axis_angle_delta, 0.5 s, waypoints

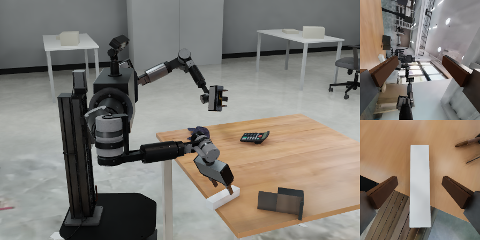R 553 -561 63, 38 33 -87, 66 -75 0, 74. L 642 45 254, 31 -90 29, 8 33 94, 74. Base. Head -14 36. Camera 336 -1923 851, 3 94 -34, 100 -3 0

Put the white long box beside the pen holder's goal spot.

right position: 0.2 0.2 -3.7; rotation: 0.69 0.66 -0.31 0.2
left position: 0.0 0.0 0.0
base: 0.0 0.0 0.0
head: 0.1 -0.1
